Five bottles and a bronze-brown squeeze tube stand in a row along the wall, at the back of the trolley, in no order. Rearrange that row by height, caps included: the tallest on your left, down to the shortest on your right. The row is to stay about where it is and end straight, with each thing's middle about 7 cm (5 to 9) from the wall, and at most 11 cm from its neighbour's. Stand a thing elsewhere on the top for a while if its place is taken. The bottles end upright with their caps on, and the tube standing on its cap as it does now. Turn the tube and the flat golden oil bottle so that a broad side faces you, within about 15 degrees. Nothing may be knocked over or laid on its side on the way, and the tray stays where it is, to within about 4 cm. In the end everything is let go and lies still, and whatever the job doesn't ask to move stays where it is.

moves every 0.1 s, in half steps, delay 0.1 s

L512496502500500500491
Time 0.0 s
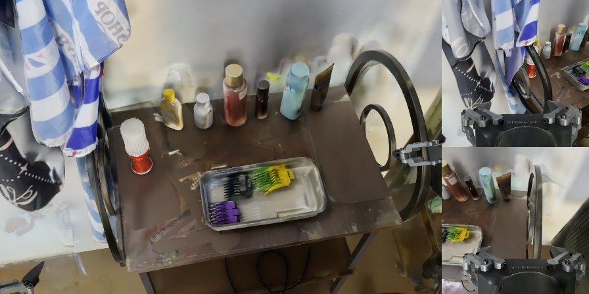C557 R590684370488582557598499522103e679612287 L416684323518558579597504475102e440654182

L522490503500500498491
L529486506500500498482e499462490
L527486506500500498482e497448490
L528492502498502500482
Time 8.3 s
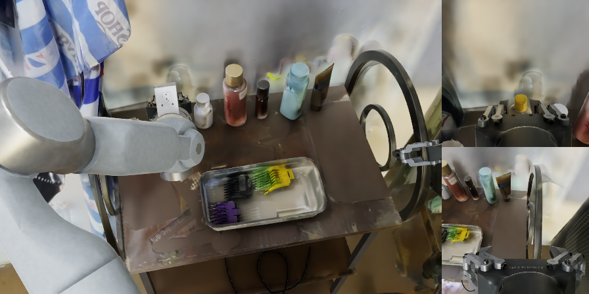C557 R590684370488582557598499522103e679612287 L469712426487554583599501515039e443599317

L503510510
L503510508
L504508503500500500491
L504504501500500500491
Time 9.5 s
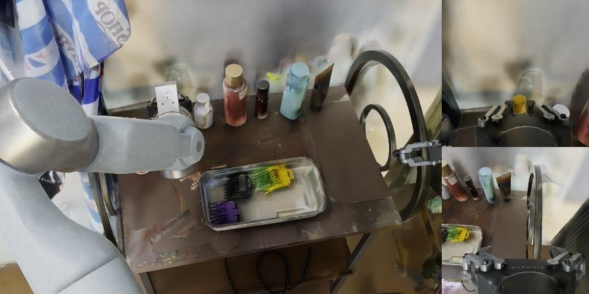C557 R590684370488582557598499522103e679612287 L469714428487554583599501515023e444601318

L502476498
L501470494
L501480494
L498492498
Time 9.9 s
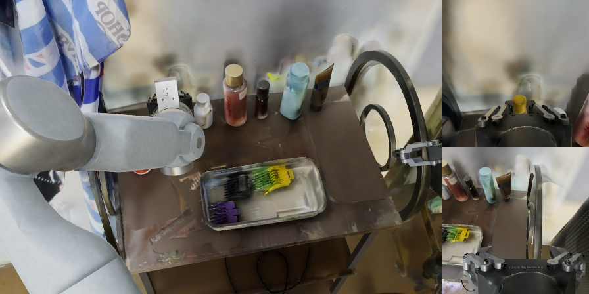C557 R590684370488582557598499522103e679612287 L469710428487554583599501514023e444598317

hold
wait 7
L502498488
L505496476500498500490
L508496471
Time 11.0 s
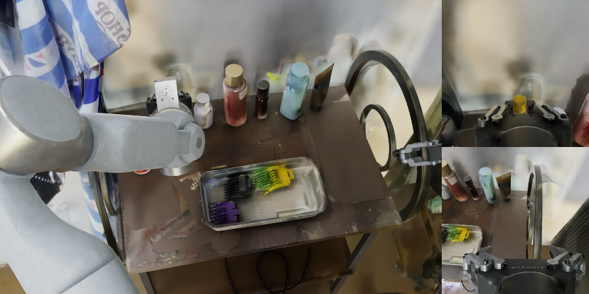C557 R590684370488582557598499522103e679612287 L469709427487554583599501515023e443597316

L512498471500496500490
L508500471
L514500472500496500490
L512498471500494500490
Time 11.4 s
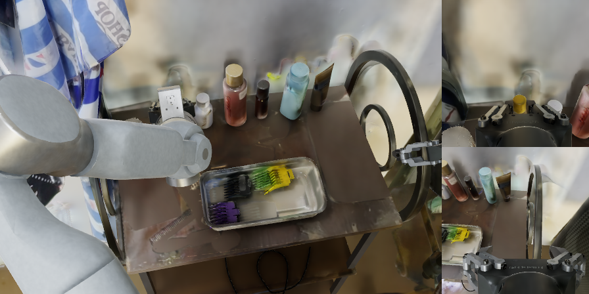C557 R590684370488582557598499522103e679612287 L470709420484554582598501518023e443596315

L514498472
L516496472500498498490e491504495
L513498480e488508496
L513500478500496498490
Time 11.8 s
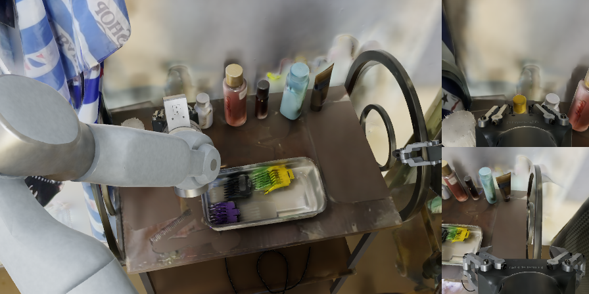C557 R590684370488582557598499522103e679612287 L471708415481554582598501521023e443595315

L512502473500494500490
L516504470500496500490
L516502472500496500490e492512501
L514500472500496500490e486514498
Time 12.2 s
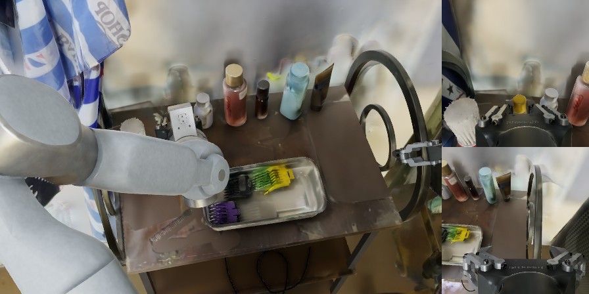C557 R590684370488582557598499522103e679612287 L472708409478554581597502526023e443595315

L514504470500496498490
L513504480
L513504482500498500490
L513502478e488518500
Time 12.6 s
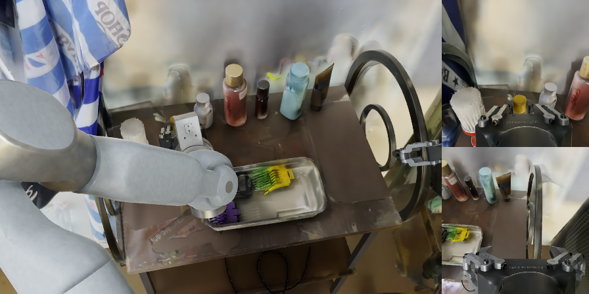C557 R590684370488582557598499522103e679612287 L473709405476554580596501528023e441596314

L516506470500498498490e482524500
L513510467498496498490
L513506480
L512510485e487526504
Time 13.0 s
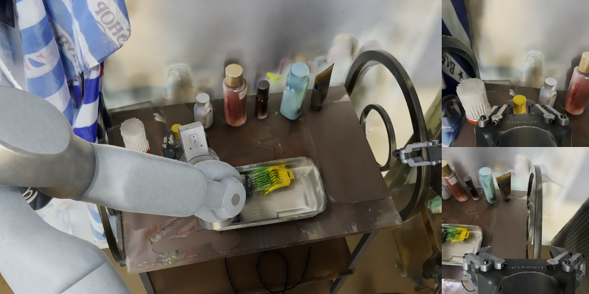C557 R590684370488582557598499522103e679612287 L475709399473554580595501531023e439599315

L510518483500498500490e483538506
L509522481
L509516491
L504512499
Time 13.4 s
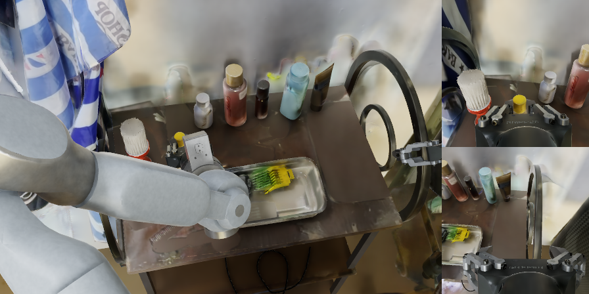C557 R590684370488582557598499522103e679612287 L476712396472554579595502532023e438603315

L504512501e476536497
L504508503e471540492
L502506500500500498514
L506500501500500498512
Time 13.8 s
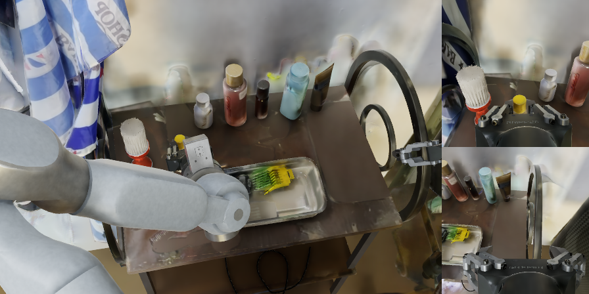C557 R590684370488582557598499522103e679612287 L476714396472554579595502532023e434609315

L502502500500500498509
hold
L502504498
hold
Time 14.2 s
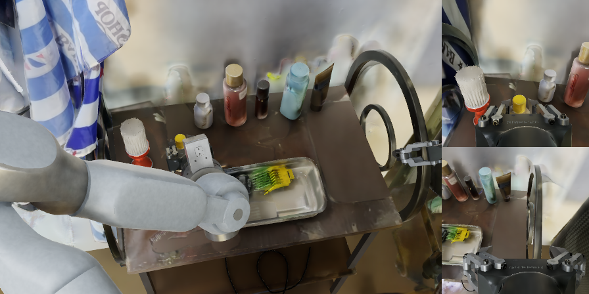C557 R590684370488582557598499522103e679612287 L476714396473554579595501532033e434609315

hold
L505494491
L509486481
L509480477
L506486485e480514487
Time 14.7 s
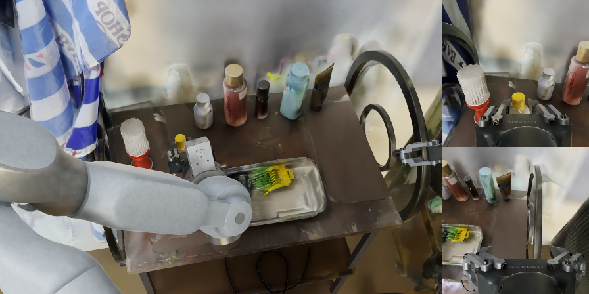C557 R590684370488582557598499522103e679612287 L477713394473554579595501532033e434609314

L504486482e476520487
L505490476
L511484475
L509480477
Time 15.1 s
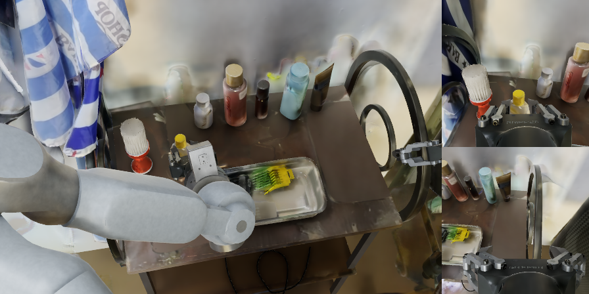C557 R590684370488582557598499522103e679612287 L478710390473554579595501532033e431610312

L509478477e487504490
L509482477e487508490
L509486475500500500536
L509486475500500500536
